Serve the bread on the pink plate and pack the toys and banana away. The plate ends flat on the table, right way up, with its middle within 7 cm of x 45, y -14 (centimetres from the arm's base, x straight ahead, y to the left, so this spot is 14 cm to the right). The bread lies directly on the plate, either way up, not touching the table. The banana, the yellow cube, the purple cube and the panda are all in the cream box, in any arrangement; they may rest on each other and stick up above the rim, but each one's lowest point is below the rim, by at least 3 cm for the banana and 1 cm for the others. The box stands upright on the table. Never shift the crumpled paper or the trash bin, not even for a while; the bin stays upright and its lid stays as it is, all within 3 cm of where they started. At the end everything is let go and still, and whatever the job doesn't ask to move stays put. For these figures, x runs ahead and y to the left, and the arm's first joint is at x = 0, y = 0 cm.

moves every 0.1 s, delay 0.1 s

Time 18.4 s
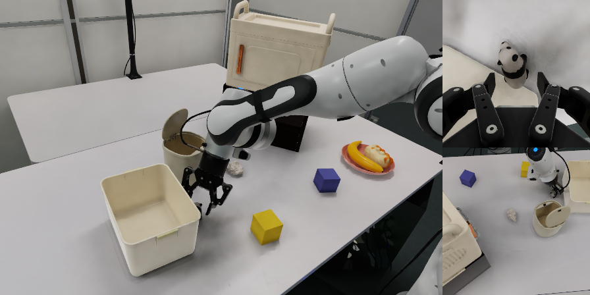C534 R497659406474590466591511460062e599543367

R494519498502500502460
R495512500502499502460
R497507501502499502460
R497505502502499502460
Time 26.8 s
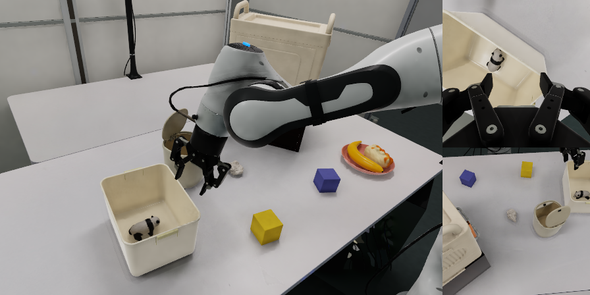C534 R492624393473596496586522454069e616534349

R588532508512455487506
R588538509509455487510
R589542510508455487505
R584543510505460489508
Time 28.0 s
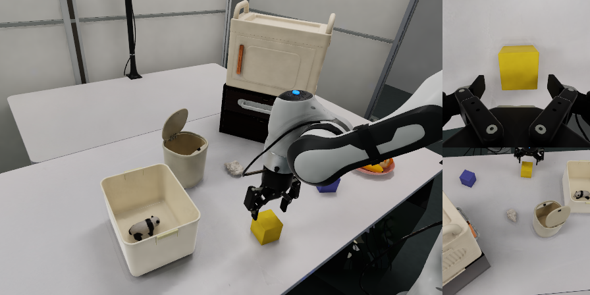C534 R545650397500600497592501539087e636532341

R502501506503496500500
R502501505502497500500
R502500503
hold
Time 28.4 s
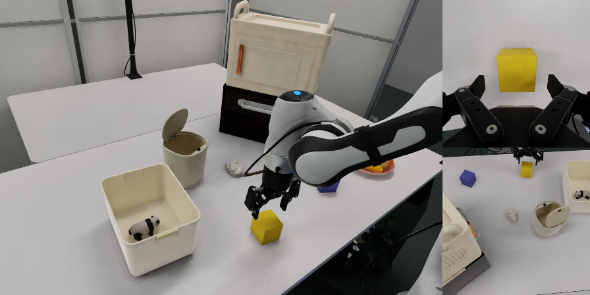C534 R545650398500600499591500541087e636532341

hold
hold
hold
hold
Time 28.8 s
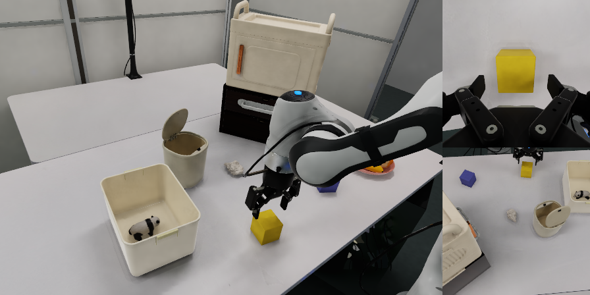C534 R546650398500600500591500542087e636532341

hold
hold
R500511499
R501521499
R501528499
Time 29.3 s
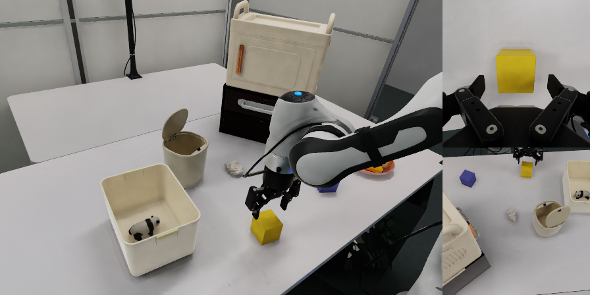C534 R546651398500600500591500542087e636532341

R500532499
R499528500
R498523501
R497515502500501499460
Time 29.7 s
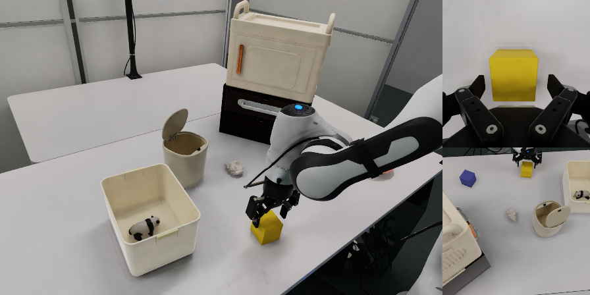C534 R547658397499600500591501542087e634532342

R497509502500501499460
R497506502500501499460
R497504502500501499460
R497504502500501499460
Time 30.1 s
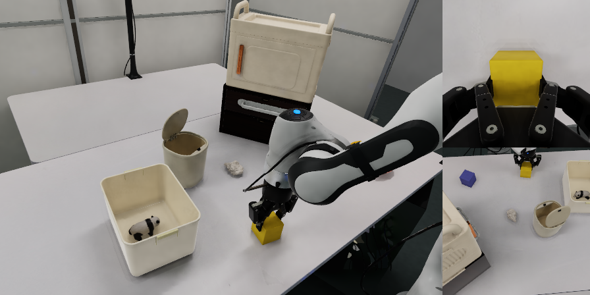C534 R547661397499600500591500542058e632532343

R497504502500501499460
R497490502500501499460
R497475502
R498465502
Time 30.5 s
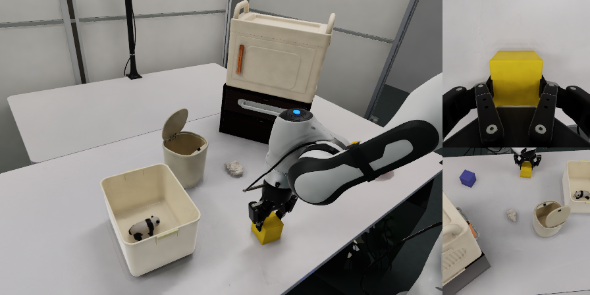C534 R546660398499600500591500542058e632532343

R500457500
R502464499
R503475497
R504485497
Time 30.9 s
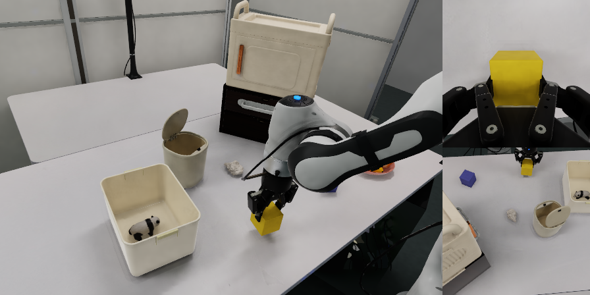C534 R545652399499600501591500542058e635532341

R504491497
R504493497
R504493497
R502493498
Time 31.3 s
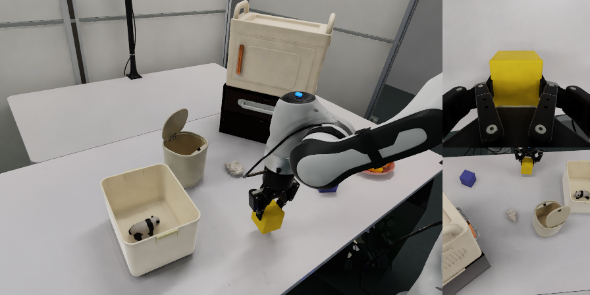C534 R546651398500600501591500542058e636532340

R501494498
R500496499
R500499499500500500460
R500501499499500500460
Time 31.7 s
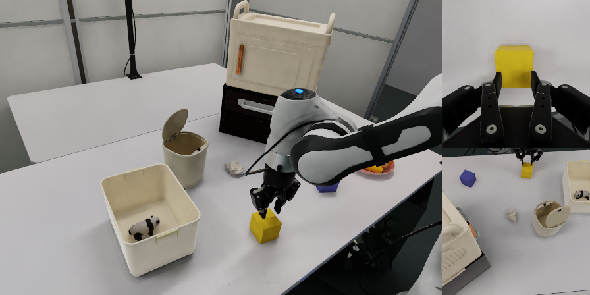C534 R546649398500600500591500542038e637533340

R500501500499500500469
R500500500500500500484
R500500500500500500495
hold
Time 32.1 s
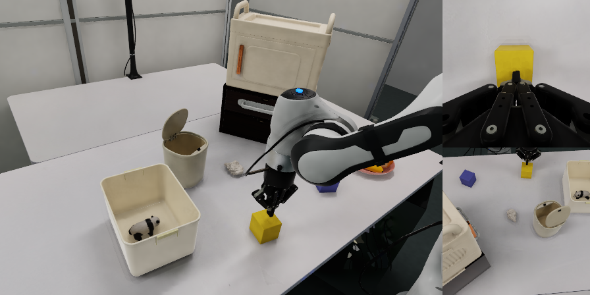C534 R546649398501600500591499542000e637533340

hold
R499501500500500500522
R499502501500500500522
R498502501500500500540
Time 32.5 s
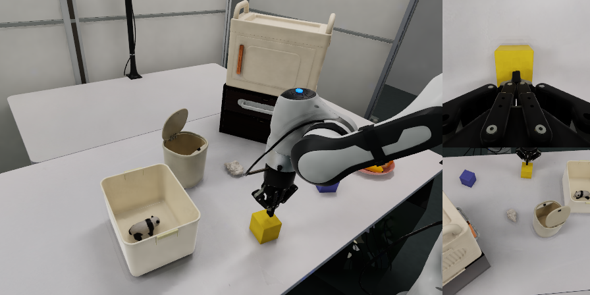C534 R546649398501600500591499542001e637533340

R498503502500500500530
R497503502500500500540
R496504502500500501535
R496505503500500501540
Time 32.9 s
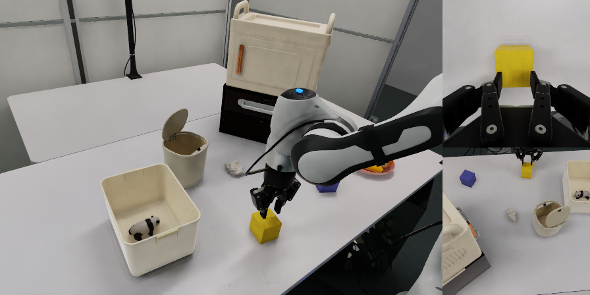C534 R546649398501600500591499542049e637533340

R495505503500500501532
R495505503500500501521
R495505503500500501509
R495505503
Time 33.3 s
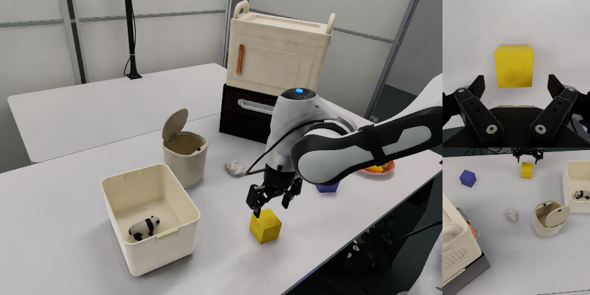C534 R546649398501600500591499542088e637533340

R495505503
R495505503
R496504503
R497502502
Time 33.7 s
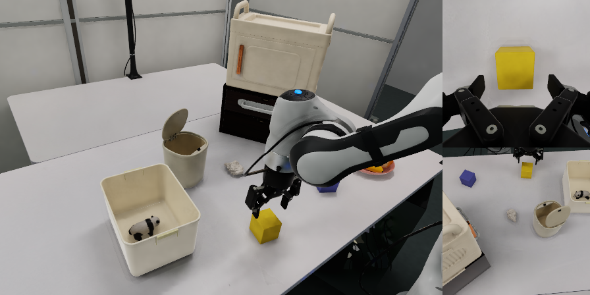C534 R545650398500600500591500542088e637532340

R498500501
hold
hold
hold
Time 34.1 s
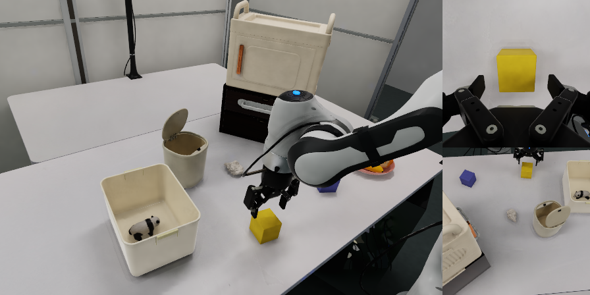C534 R545650399500600501591500542088e635532341

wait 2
R502510498
R503521497
R503529497
R503534497
R503530497
R503524498
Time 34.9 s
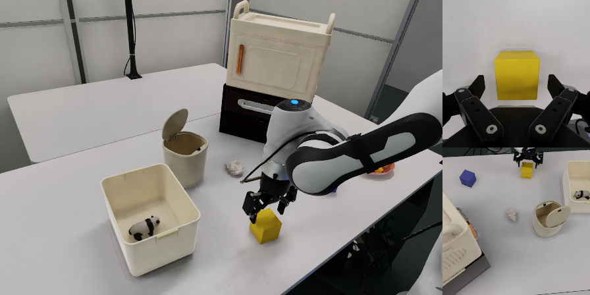C534 R545655399500600501591500541088e633532343

R503515498500500500460
R503509498500500500460
R503505498500500500460
R503503498500500500460
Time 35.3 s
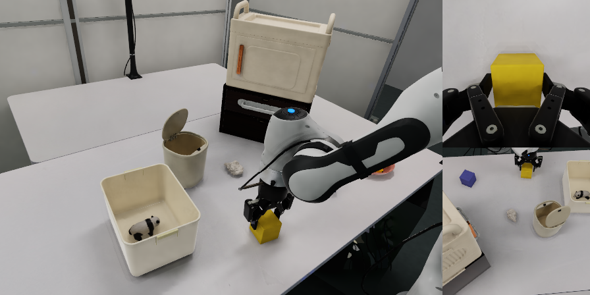C534 R545661399500600500591500541070e629532345

R503502498500500500460
R503502498500500500460
R503488498500500500460
R503473498
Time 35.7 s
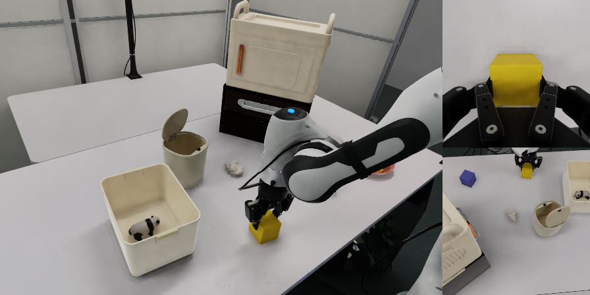C534 R545661399500600500591500541058e630532345

R503463498
R504455497
R503464497
R503475497
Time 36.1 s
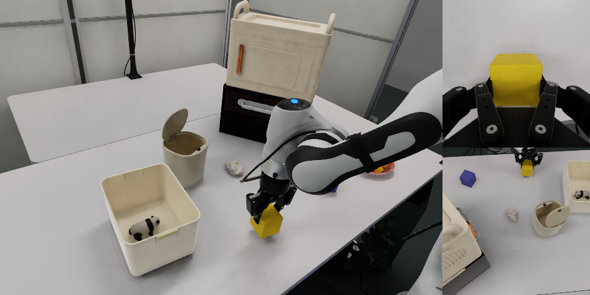C534 R545654399499600501591500541058e633532342

R503486496
R503492496
R503494497
R503494497
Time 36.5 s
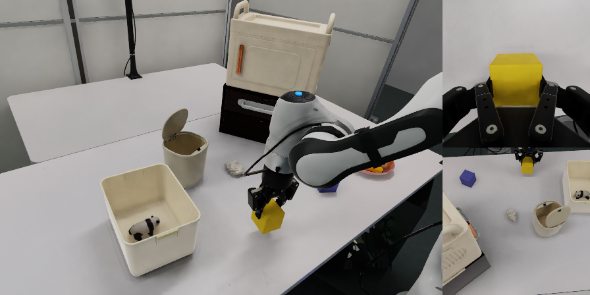C534 R545650399499600501591501541058e636532341

R501494498
R500494498
R500496499
hold
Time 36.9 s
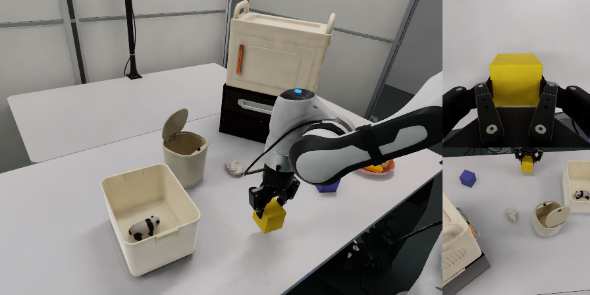C534 R545649398500600500591500541058e636532340

hold
hold
hold
R492490499
R485478498
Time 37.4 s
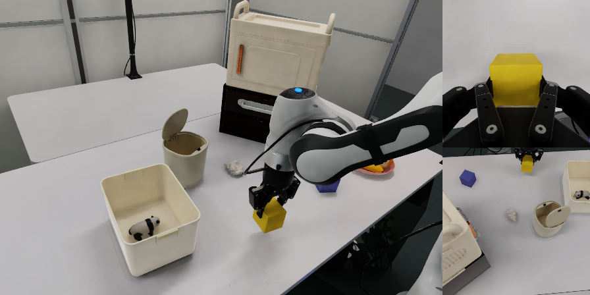C534 R545649398500600500591500541058e637532340

R465463496500498500490
R448453494
R434450491500498500490
R425453491
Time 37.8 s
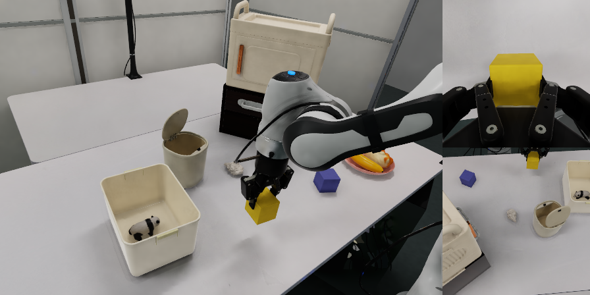C534 R537637397499600501590501544058e635532340

R418460491499499499490
R415465492
R411473491498500498490
R408478489499500497490
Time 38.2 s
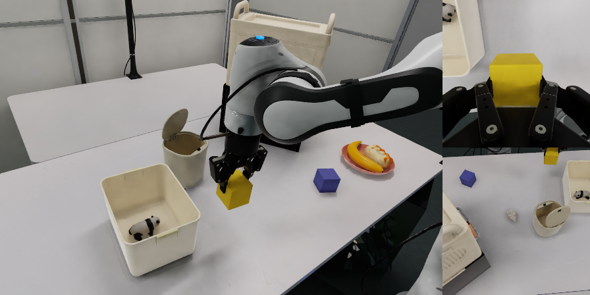C534 R516622392497600501588502547058e625533344

R407492485499500497490
R407504481
R416527482500501497490
R424545484501501497490
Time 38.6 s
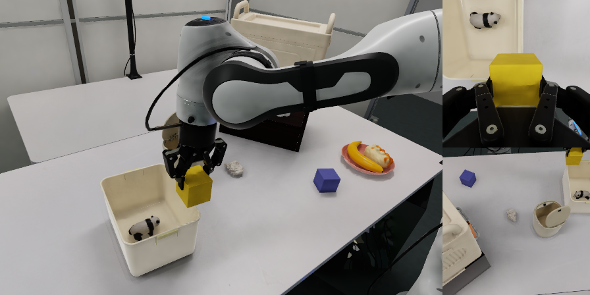C534 R492616384498600498587503550058e608536351

R444562492502501497490
R460571499503501499490
R473571504503502500490
R483567506503502501490
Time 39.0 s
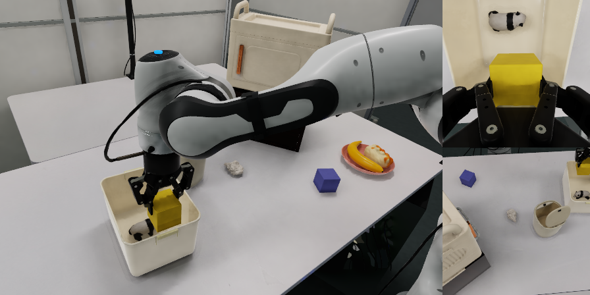C534 R478633379501600497586501551058e593543356

R490559506504502501490
R494553505504502501490
R496545505504502501490
R497539505504502501490
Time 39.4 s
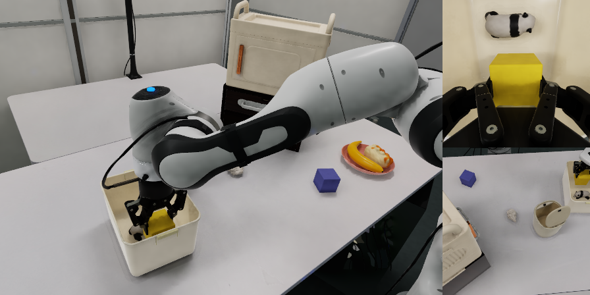C534 R475647380501600496586501551058e587547358

R497532505504502502490
R497527505504502502490
R498520505504502502490
R498514506504502501490
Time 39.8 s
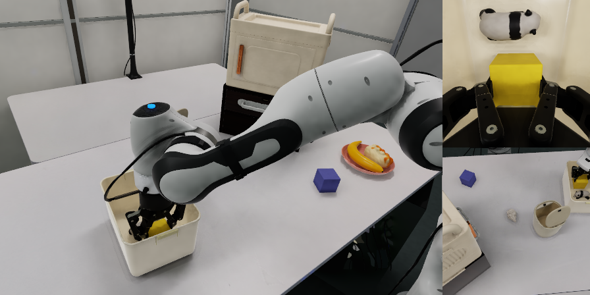C534 R475656379501600496586501551058e585549359

R498510506504502501490
R498509506504502501490
R498509506504502501490
R498509506504502501490
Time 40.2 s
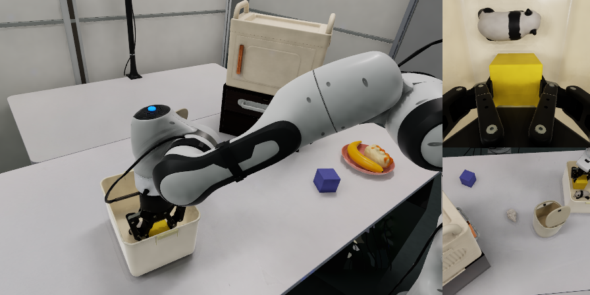C534 R475657380501600496586501551058e584549359

R498509504504501501515
R499507501502501501515
R499504500501500500515
R500501500501500500510
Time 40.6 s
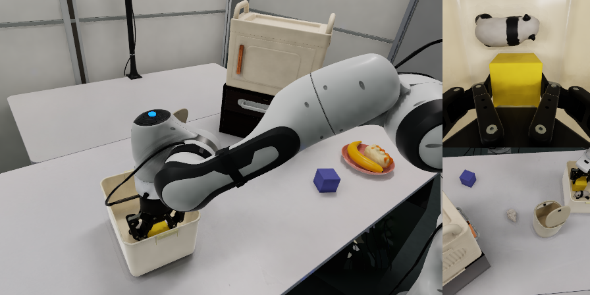C534 R474660381500600499587500550067e584550359

hold
hold
hold
hold
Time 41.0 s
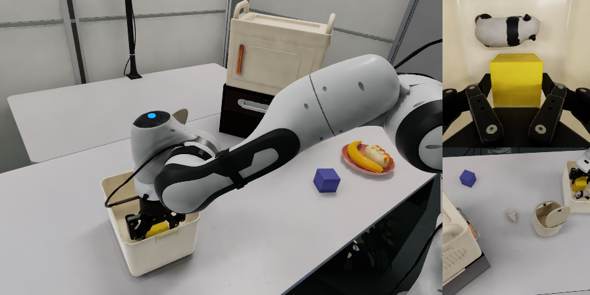C534 R474660381500600500587500550073e584550359

R500483500
R500467500
R502440500
R505419500499501499500
R518412506499502499500
R529414512498503499500
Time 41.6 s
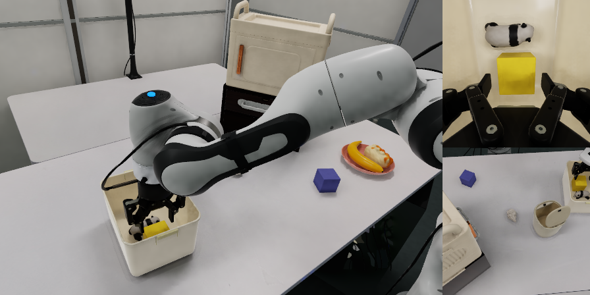C534 R474645382499600502587500549073e588547357

R549438524497504499500
R564459535496505498500
R577485541496505498500
R585502543496505498500
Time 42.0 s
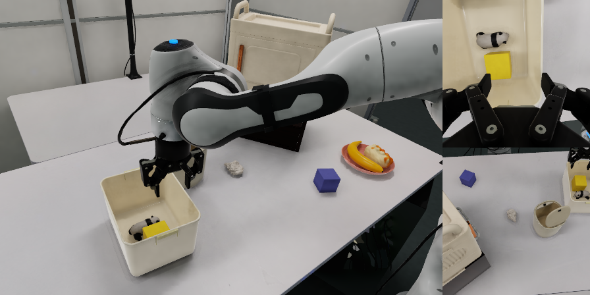C534 R482626390498600503590500544073e598541355

R590511539496505499505
R589514536497505501505
R589514534497505502507
R588513532498505502500
